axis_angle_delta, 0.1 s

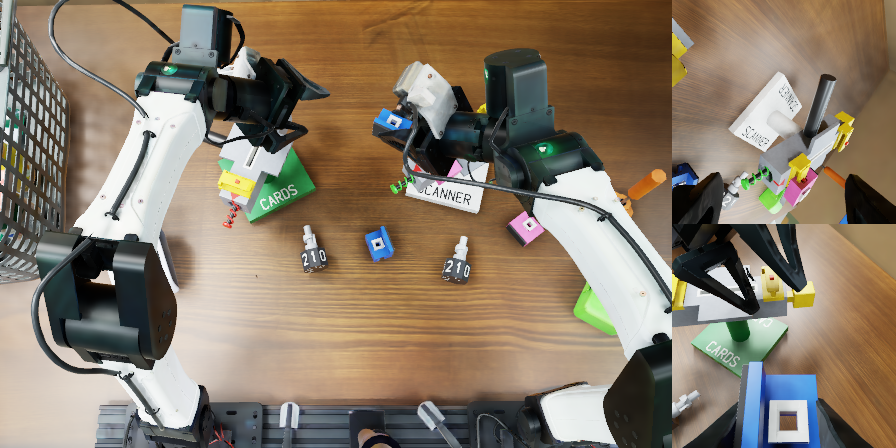R 384 -40 223, 40 74 -54, 88 -47 1, 34. L 431 78 185, 26 -70 -67, 52 -48 71, 61. Camera 30 32 906, 30 1 -95, 0 -100 -1

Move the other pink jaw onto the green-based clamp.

right gripper: 2.3
left position: 1.9 -3.7 -1.0; rotation: 0.22 0.02 -0.97 2.0; gripper: 6.2
